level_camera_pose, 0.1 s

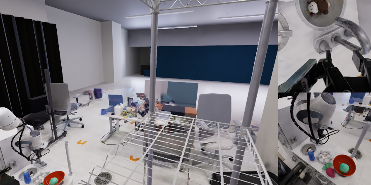R -979 951 1206, -31 90 31, -69 -43 58, 42. Camera 1120, 0 25 97, 100 0 0
R255738551469590531431457558042

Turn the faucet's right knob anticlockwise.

R257746551477589539426458552002
